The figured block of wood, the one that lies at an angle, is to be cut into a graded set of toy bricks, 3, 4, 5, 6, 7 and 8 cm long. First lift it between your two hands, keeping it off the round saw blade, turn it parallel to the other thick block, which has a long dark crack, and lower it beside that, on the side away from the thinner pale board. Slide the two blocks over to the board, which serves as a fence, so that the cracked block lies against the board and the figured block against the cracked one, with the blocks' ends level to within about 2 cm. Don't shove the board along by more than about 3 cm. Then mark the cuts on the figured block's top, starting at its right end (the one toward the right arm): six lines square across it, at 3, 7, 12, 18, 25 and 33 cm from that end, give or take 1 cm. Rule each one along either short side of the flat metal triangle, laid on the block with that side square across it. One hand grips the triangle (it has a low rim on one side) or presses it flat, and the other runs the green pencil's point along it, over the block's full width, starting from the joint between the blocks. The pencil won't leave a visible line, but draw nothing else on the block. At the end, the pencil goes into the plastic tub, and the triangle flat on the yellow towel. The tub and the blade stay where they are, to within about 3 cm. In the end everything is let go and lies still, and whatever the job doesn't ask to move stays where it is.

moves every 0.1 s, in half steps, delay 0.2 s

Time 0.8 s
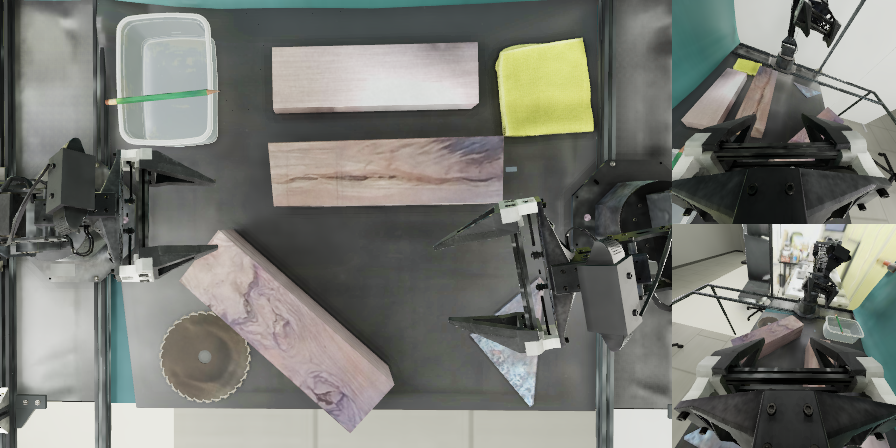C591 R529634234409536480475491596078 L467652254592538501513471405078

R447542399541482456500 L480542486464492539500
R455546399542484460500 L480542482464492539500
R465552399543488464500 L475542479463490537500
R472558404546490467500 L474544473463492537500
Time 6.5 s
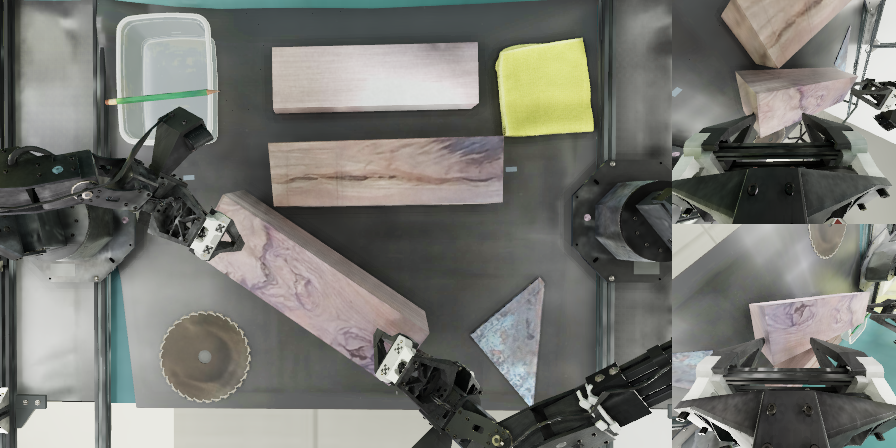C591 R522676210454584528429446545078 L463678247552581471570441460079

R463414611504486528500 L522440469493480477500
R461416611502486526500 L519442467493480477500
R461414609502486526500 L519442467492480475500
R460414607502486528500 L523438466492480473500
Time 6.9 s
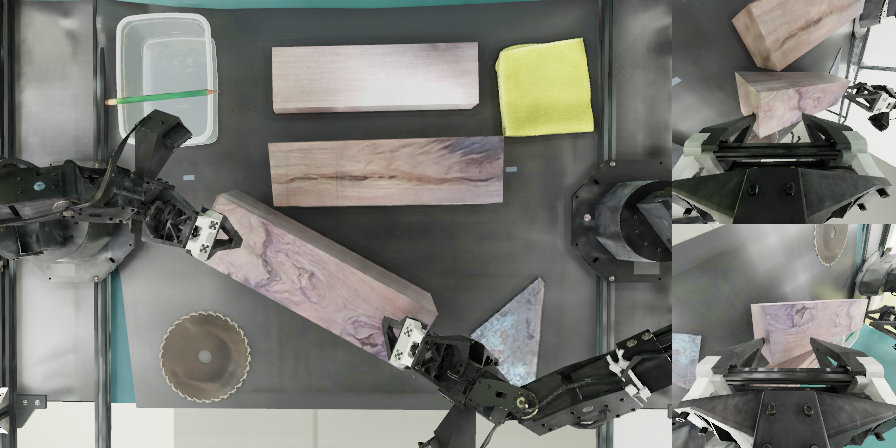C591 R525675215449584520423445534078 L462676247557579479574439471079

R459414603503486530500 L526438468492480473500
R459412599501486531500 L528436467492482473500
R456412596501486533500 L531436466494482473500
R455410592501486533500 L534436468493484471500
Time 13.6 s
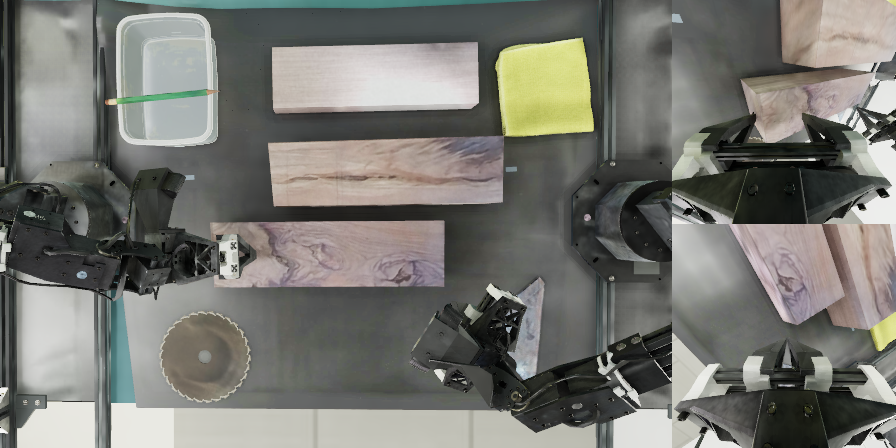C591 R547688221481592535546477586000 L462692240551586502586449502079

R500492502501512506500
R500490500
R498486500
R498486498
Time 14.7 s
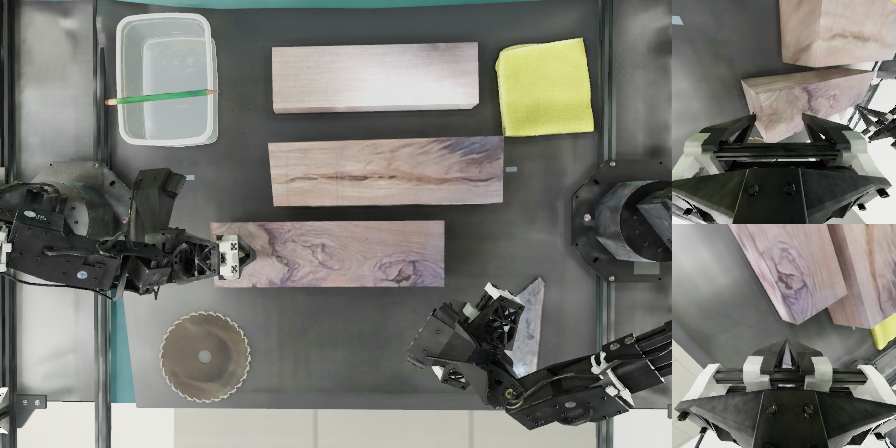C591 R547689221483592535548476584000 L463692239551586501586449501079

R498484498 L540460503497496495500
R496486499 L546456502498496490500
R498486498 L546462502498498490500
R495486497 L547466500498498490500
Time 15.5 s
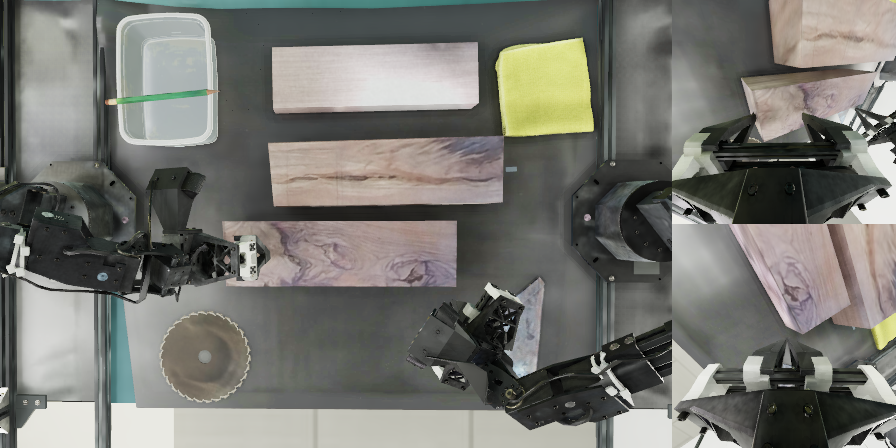C591 R547690221483592535548476584000 L468690240547588502588453501079

R496484499 L548474502497498488500
R498486498 L548474502497498488500
R497486497 L548474504497498488500
R497486497 L548474504498498490500
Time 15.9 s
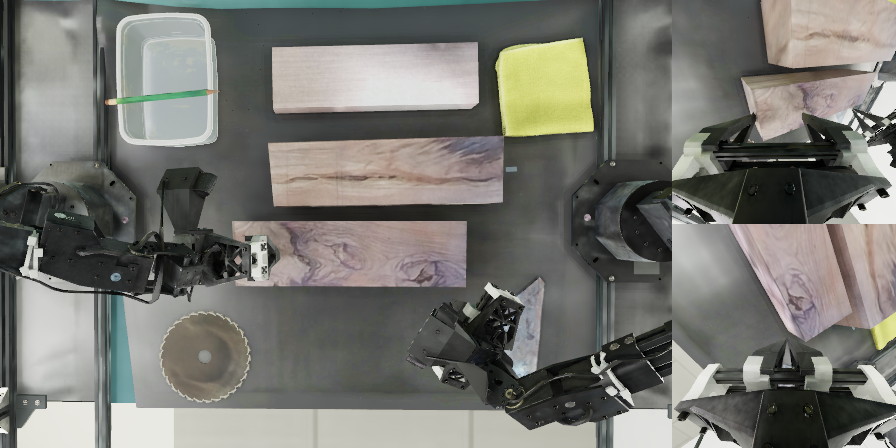C591 R547689222483592536548476584000 L472689240547588502588453501079

R497486497 L548474504497498488500
R497486497 L548472502497498488500
R497486497 L546472504497498488500
R497486497 L548474504497498488500
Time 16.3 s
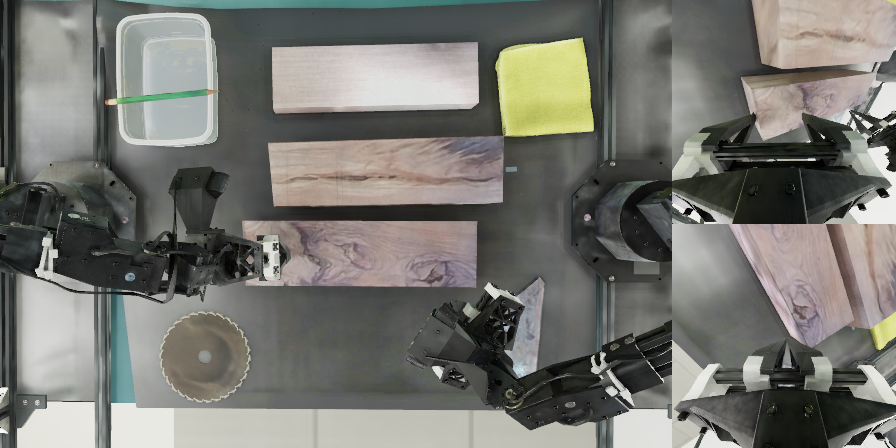C591 R547689222483592536548476584000 L476689240547588502588453501079

R497486497 L548474504497498488500
R495488497 L548474504497498488500
R498490498 L548474506498498490500
R498494500 L548472504498498490500
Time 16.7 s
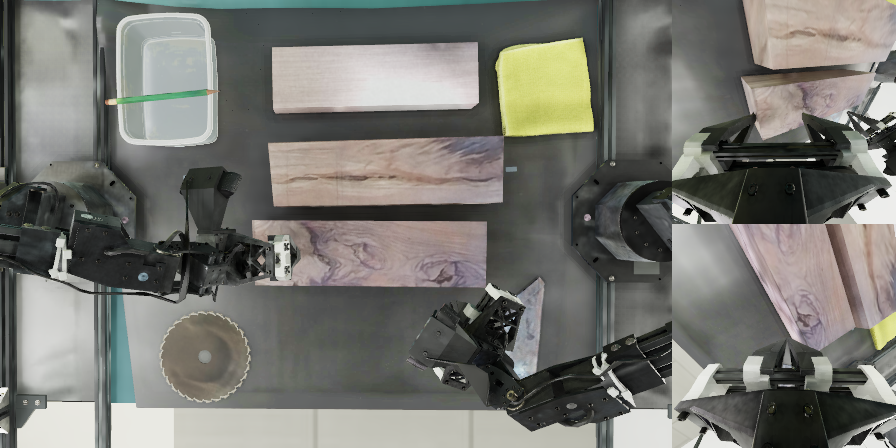C591 R547689221482592536548476584000 L480689240547588502588453501079

R498494498 L546474506498498490500
R500496500 L546472506497498488500
R500496500 L546472506497498488500
R500496500 L548470506497498488500
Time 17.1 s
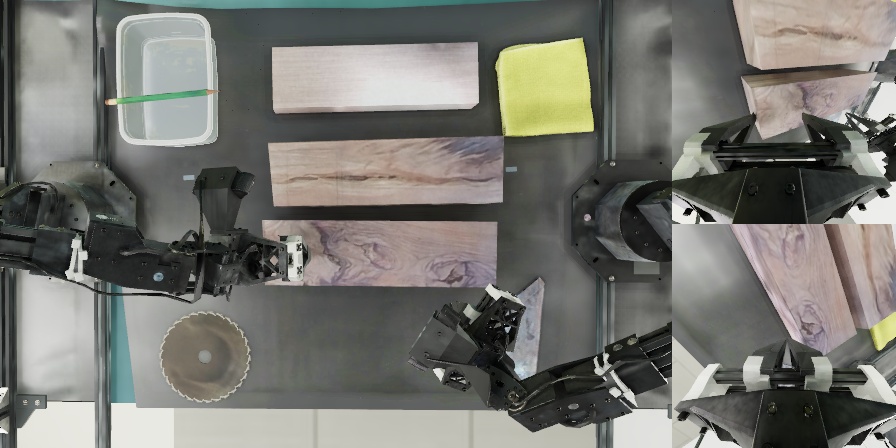C591 R547688221482592536548477584000 L483689240546589502589454501079

R500496500 L547472508497498488500
R498496498 L546470506497498488500
L534474505497498488500
L522478505497496488500
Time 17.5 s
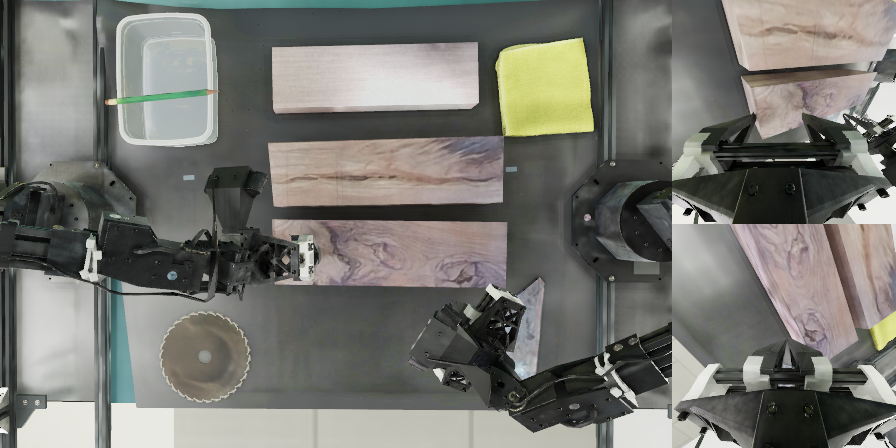C591 R547688221482592536548477584000 L487689240546589502589454501079

L506486507499498488500
L493494506499498488500
L480502502498498490500
L468508503
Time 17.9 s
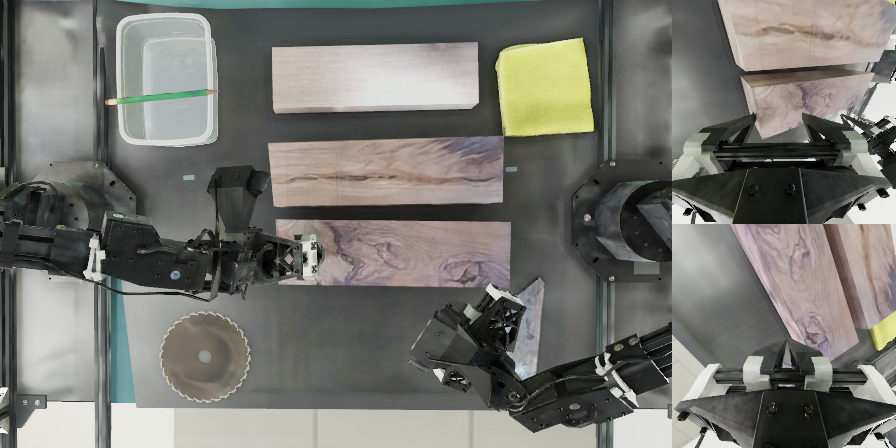C591 R546688221482592536548477584000 L488688240548588502588452501079

L478500501
L489494498
L493494497
L495494497
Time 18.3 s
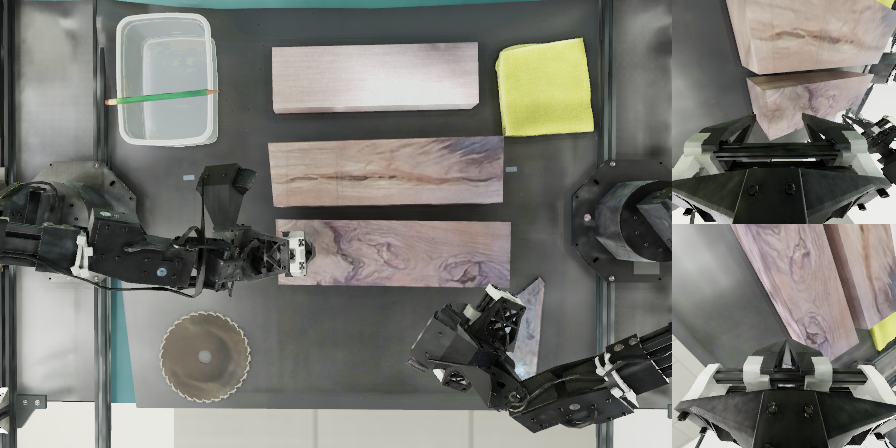C591 R546688221481592535548477584000 L485690241550586502586450502079

L497492497
L498490498
L497492497
L498490498
L498492498
L497490497
L497492497
L498492498
L497492497
R502502500500504502500 L491486488500500500500
R504504499501510504500 L485480479502502500500
R508506498502520510500 L479472453510506506500
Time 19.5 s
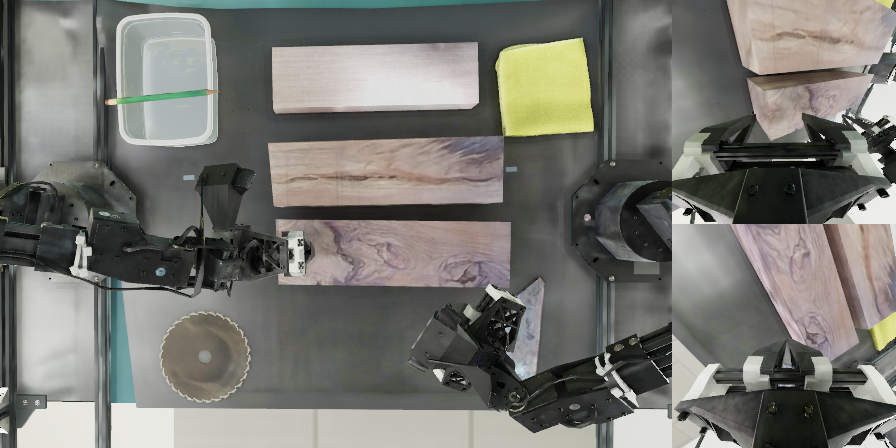C591 R546688221481592535549477584000 L485690241550587502586450502078

R511510495505526513500 L475468436515510513500
R515514495507530513500 L479470416527514521460
R516522498509532512500 L485480413535516527460
R516522498509532514500 L498492418541516528460
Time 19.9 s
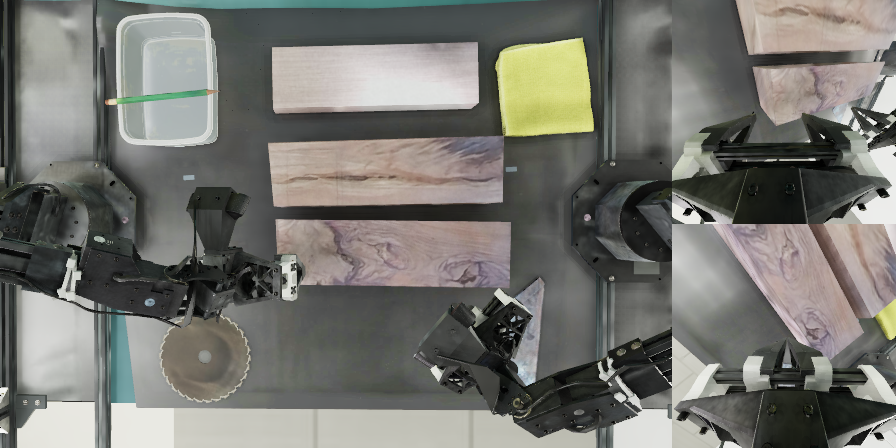C591 R547688220479590538562482576000 L480688233544590506590456495071

R516520498509532514500 L509498430543514525460
R516520500509532514500 L538510457546510523468
R515520501508530517500 L559518479547510518486
R512520508508530519500 L573524498547508516500
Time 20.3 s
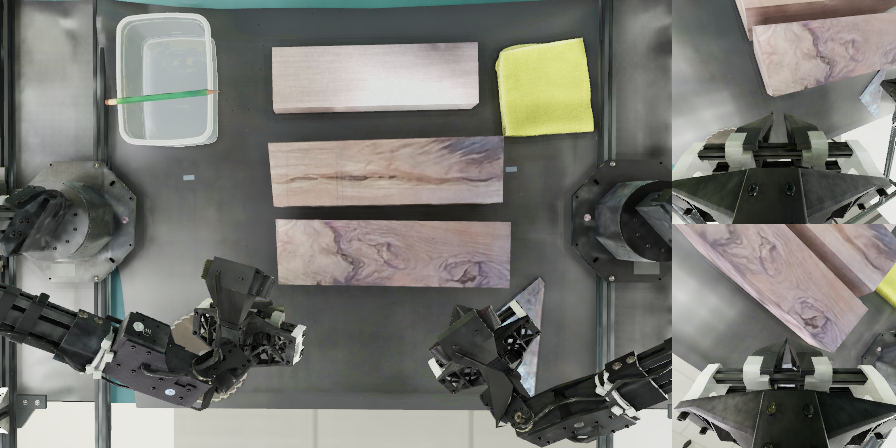C591 R549690219479587545579488560000 L480688220528593525595477477008

R511520514510530518500 L579522505546506512500
R511522520510528516500 L566524518536504506500
R510524525511524514500 L552524531527502502500
R508520525508516510500 L530514534514500499500
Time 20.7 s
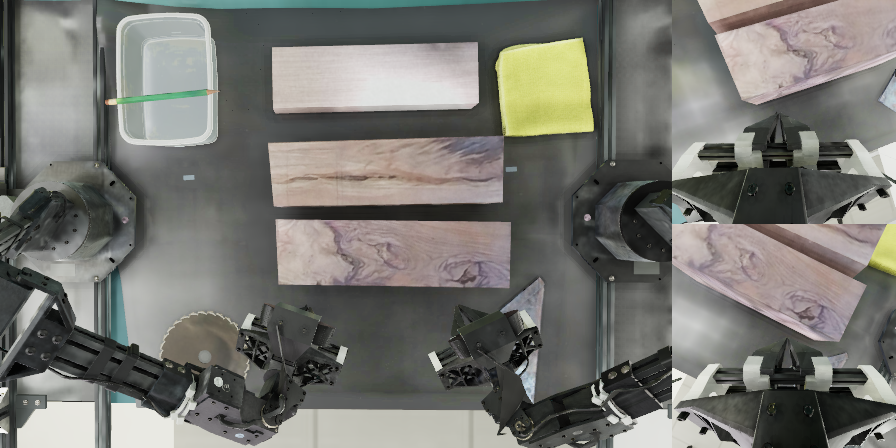C591 R550692219477583551591500542000 L491695220520585549594497467000

R509520523509508504500 L517504539505498497500
R510518528508504498500 L511494539
R510516535507502496500 L503490540502496498500
R512514544509502494500 L500486545502494500500
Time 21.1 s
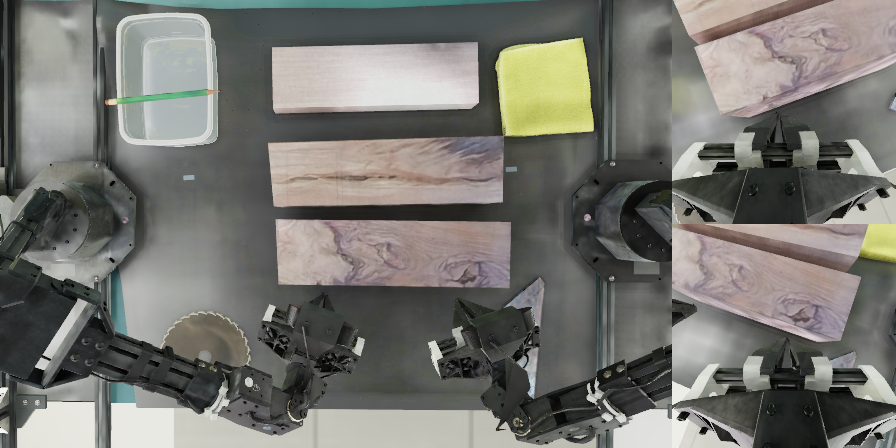C591 R550693221476580555594506533000 L496700224519581556594501466000

R511510551509504494500 L499486549502492500500
R508506545507502494500 L499480541501492496500
R508504537 L498478539501492496500
R507504539505500497500 L501476541501490496500
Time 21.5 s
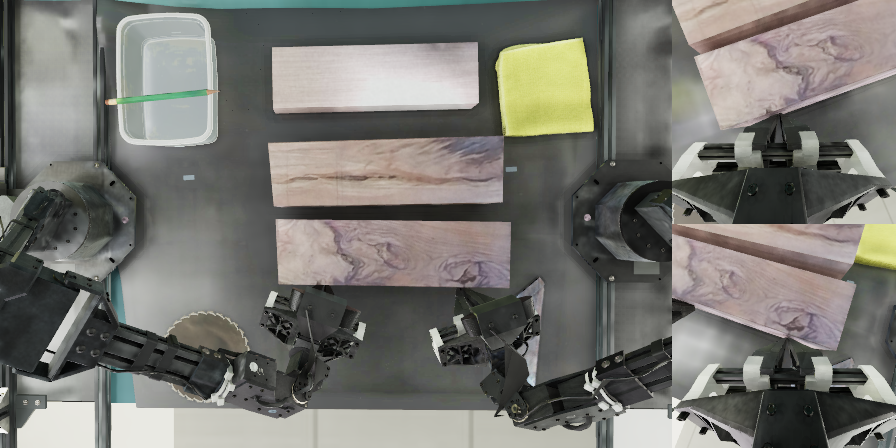C591 R551695225477579556595505532000 L496702229518580557594503466000

R508504543507502496500 L504476544501490496500
R507504548507504496500 L503476549501488496500
R507506550507504494500 L501476549501488496500
R508506554509504494500 L502476553503488495500
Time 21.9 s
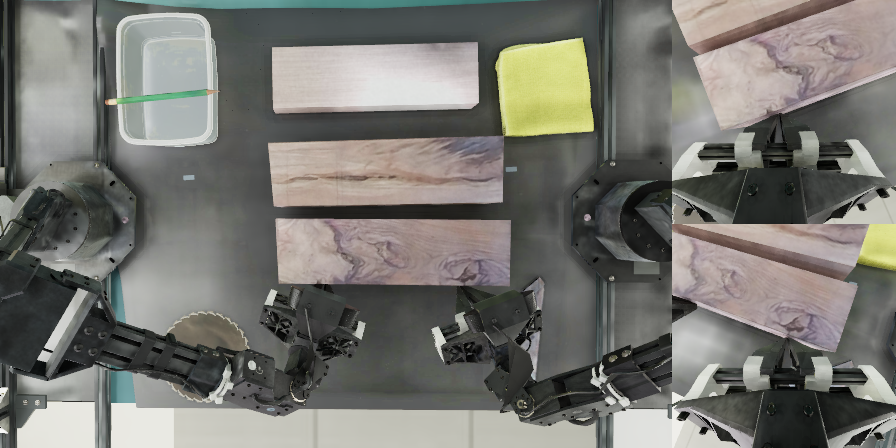C591 R551694226475580555594506535000 L496702229519580556594502466000

R507506552507504494500 L502476553503488495500
R508508547509504494500 L505476548501488496500
R507508541509506494500 L504476544501488496500
R506508538509506494500 L501478543502490498500
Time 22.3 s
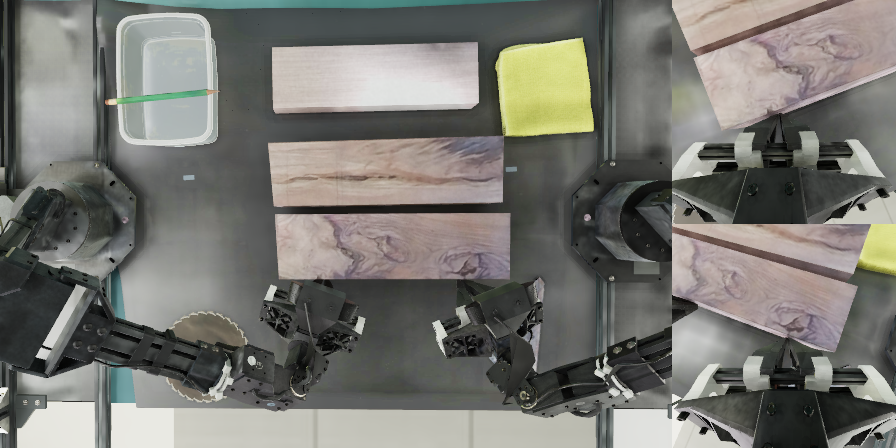C591 R551694229474580554593506536000 L496702231518580557594502466000

R506508538507506494500 L501478541502490498500
R508508537509506494500 L501478543501488496500
R508508537509506494500 L503476540501488496500
R506508536509506494500 L503476542501488496500
R508508537509506494500 L501478543501488496500
R508510537509506494500 L501478543501488496500
R506508538509506494500 L501478543502490498500
R506508538507506494500 L503476542501488496500
R508508537509506494500 L503476540501488496500
R506508538509506494500 L501478543501488496500
R508508537509506494500 L501478543501490496500
R500500500500500500500 L500500500500500500500
L500500500
R503502503 L499498506
R503502505 L501488506
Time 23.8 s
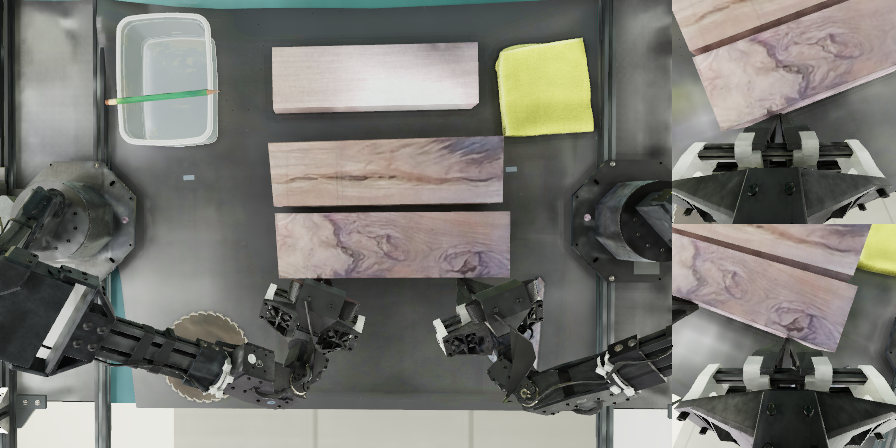C591 R551694229473580554593507536000 L496703231518580557594503466000

R503502505 L501486506
R501502506 L501486504
R508506517507506492500 L502476518501492494500
R512508526513510485500 L500468535502486491500
R512510534513508487500 L497470544502484491500
R511510541512508489500 L497470552505486493500
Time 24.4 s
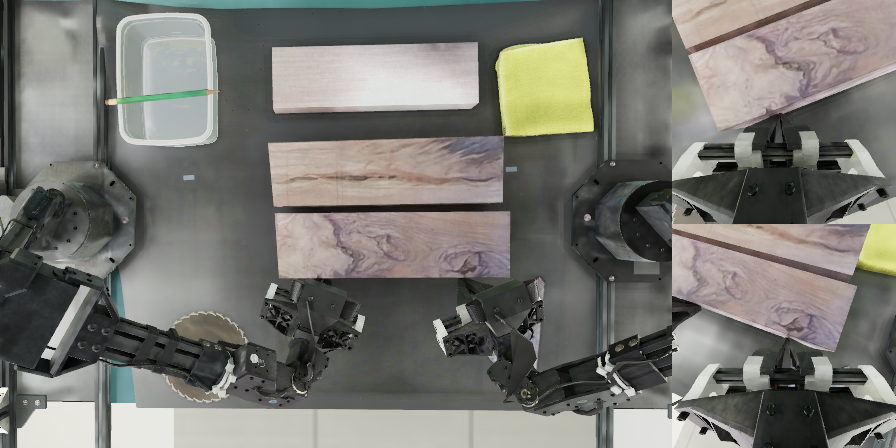C591 R551694229474580554593506535000 L496704231518580557594504466000

R510512547508506492500 L500470555503488495500
R511510549508506492500 L500472555503488495500
R511510551510508492500 L501476559503486495500
R514512552510508492500 L499476562503486497500
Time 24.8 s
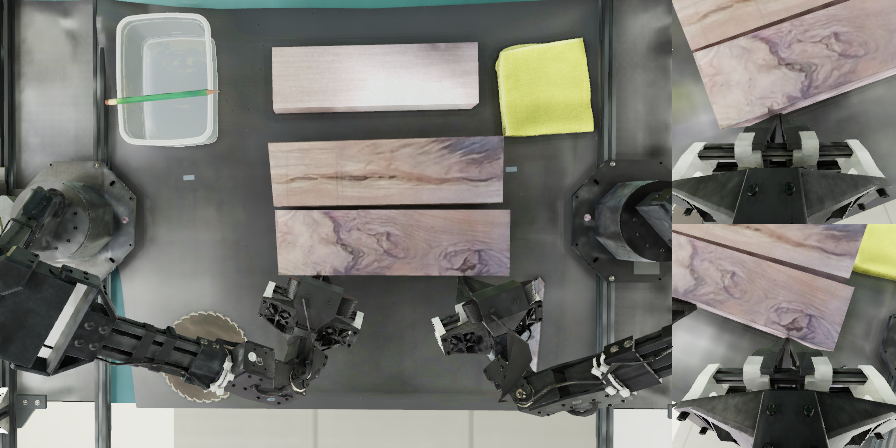C591 R551694230476580556594504535000 L495703233518580558595502468000

R512510553510508492500 L498478564504486499500
R515510556510510492500 L497478570506484499500
R513508559510510492500 L497478577506482499500
R514508562510508492500 L496478583506482499500
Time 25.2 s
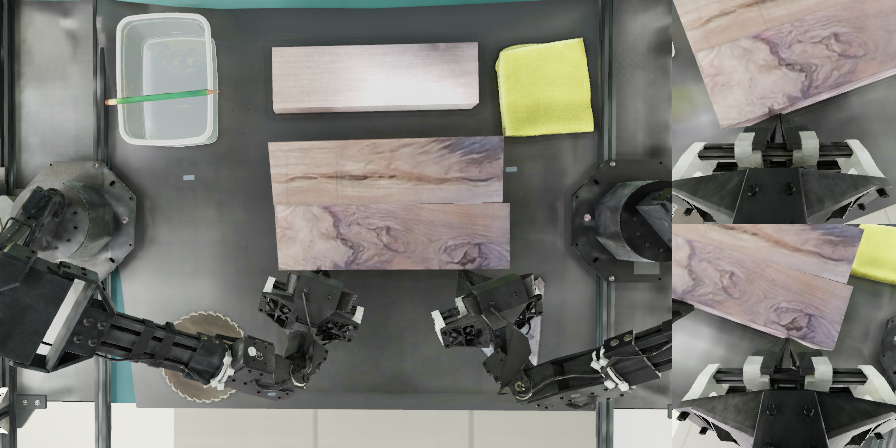C591 R551694232477579556594503534000 L495703234517580558595503468000

R515508568510510492500 L497478587506482499500
R513508569510510492500 L496478585503484497500
R514508564510508492500 L498478582503484497500
R514510562508508492500 L495478581504484499500
